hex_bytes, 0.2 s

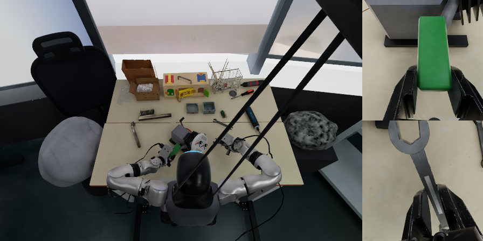R 244 976 441, -25 85 46, 38 -35 86, 14. L -59 984 392, 50 63 60, 77 0 -64, 30. Camera 1061, -1 85 53, 100 1 0

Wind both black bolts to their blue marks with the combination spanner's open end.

79A7F286389E6D993BFFF800800800800800800FFF
